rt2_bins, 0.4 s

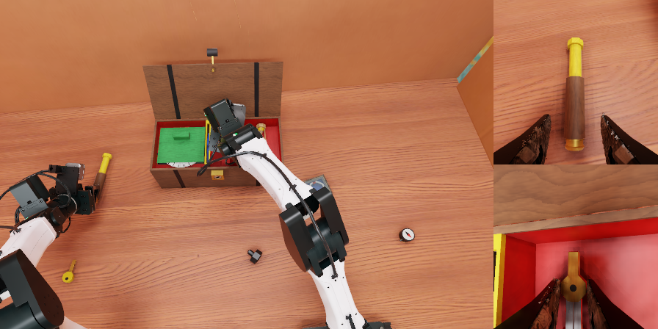R 530 -14 106, 55 11 -83, -11 -97 -20, 22. L 433 382 65, 69 -13 -71, -18 -98 0, 50. Camera 62 -36 909, 43 -3 -90, -9 -100 -1

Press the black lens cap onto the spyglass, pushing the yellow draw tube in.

0 123 126 128 127 128 128 255 128 128 128 128 128 128 122
